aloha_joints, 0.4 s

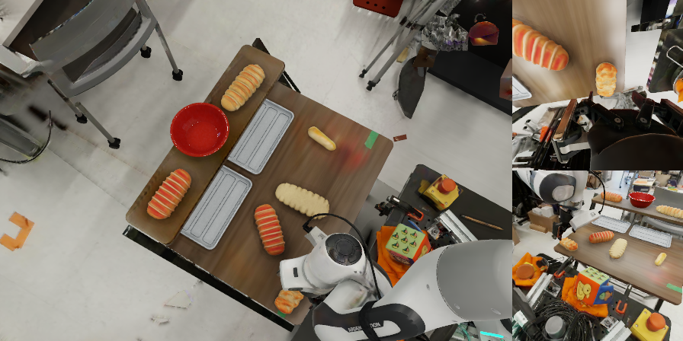R joints 18 23 11 -137 40 165 -94, 447 258 76, 1 28 -96, -99 12 2, 88. Camera 524 336 1204, 17 -25 -95, -82 -57 0
[0.312, 0.406, 0.195, -2.393, 0.707, 2.882, -1.647, 1.00]

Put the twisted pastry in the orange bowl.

[0.281, 0.450, 0.228, -2.358, 0.728, 2.909, -1.711, 1.00]
